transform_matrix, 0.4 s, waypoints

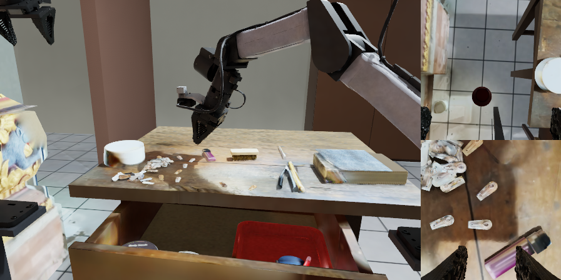R 353 60 65, 10 41 -91, 98 -19 3, 39. L 281 452 313, 47 2 -88, 2 -100 -1, 94. Camera -409 -67 287, 95 12 -29, 13 -99 0
right matrix: 0.163 0.981 0.104 0.353 0.894 -0.192 0.406 0.060 0.418 0.027 -0.908 0.065; gripper: 0.039
left matrix: 0.883 0.024 0.469 0.281 0.019 -1.000 0.016 0.452 0.469 -0.005 -0.883 0.313; gripper: 0.094

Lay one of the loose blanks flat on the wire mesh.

right matrix: 0.154 0.986 0.063 0.343 0.901 -0.166 0.400 0.063 0.405 -0.005 -0.914 0.061; gripper: 0.040
